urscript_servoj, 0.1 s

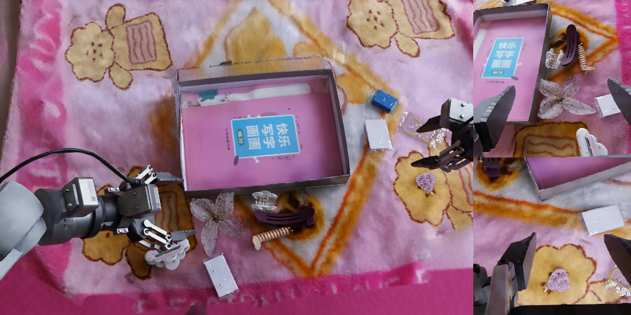R joints 17 33 -81 78 47 -8 -46, 500 -213 129, 11 52 -85, 98 -22 -1, 66. L joints 66 -22 -6 -107 -26 6 43, 375 178 167, 28 -69 -66, -96 -27 -11, 81. Camera 94 94 1064, 38 1 -93, 2 -100 0
servoj([0.2943, 0.5828, -1.4123, 1.3569, 0.8258, -0.1341, -0.7969]) # right
rq_move(88) # right
servoj([1.1450, -0.3875, -0.1090, -1.8624, -0.4580, 0.0967, 0.7510]) # left
rq_move(50) # left

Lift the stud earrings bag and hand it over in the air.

servoj([0.3098, 0.5116, -1.4194, 1.5008, 0.7880, -0.0887, -0.8037]) # right
servoj([0.9533, -0.4870, -0.0024, -1.7296, -0.3185, 0.0108, 0.9916]) # left
rq_move(62) # left
